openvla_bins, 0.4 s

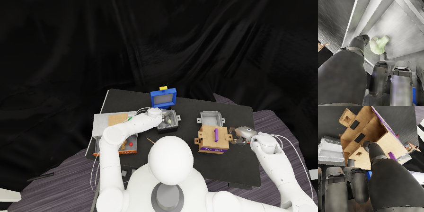R 443 194 1068, -29 45 85, -10 86 -49, 38, tips -44 -75 204, -42 -125 202, -23 -72 106, -6 -78 95, 15 -80 89. L 75 114 1278, 32 64 70, 9 -75 65, 42, tips -47 73 200, -45 127 201, -18 76 104, 0 81 93, 21 83 87. Camera 1243, 0 -48 -88

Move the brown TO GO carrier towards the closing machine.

76 157 129 131 136 136 0 128 128 128 128 128 128 128 128 128 128 128 128 128 128 128 128 128 128 128 128 128 121 128 128 128 128 128 128 128 128 128 128 128 128 128 128 128
